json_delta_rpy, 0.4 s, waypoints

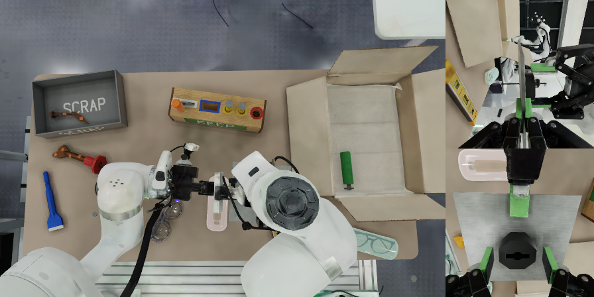R 418 -87 181, 0 2 -100, 100 -6 0, 68. L 422 -27 161, -8 -100 1, 1 1 100, 5. Camera 445 -2 904, 11 1 -99, 1 -100 -1

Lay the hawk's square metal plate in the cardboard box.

{"right": {"position": {"x": -0.2, "y": 0.6, "z": -2.2}, "rotation": {"roll": 0.2, "pitch": 0.0, "yaw": -0.1}, "grip": 0.16}, "left": {"position": {"x": 0.3, "y": 0.1, "z": -0.2}, "rotation": {"roll": 0.1, "pitch": 0.0, "yaw": 0.0}, "grip": 0.01}}
